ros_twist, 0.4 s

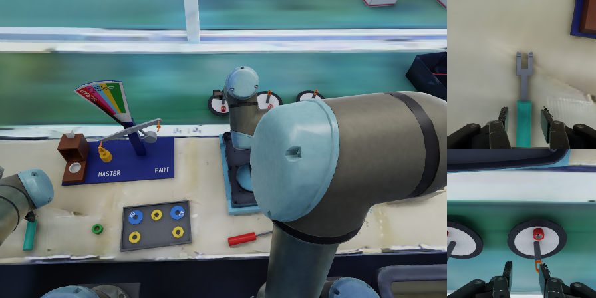R 641 -72 116, 60 1 -80, -1 100 1, 35. L 242 525 53, 0 0 -100, 19 -98 0, 43. Camera 4 1 799, 53 -5 -85, -3 -100 4

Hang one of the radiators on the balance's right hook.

right_twist: {linear: {x: 0.041, y: 0.040, z: -0.051}, angular: {x: 0.00, y: -0.05, z: 0.00}}
right_gripper: {position: 0.035}
left_twist: {linear: {x: 0.000, y: 0.000, z: 0.000}, angular: {x: 0.00, y: 0.00, z: 0.00}}
left_gripper: {position: 0.042}
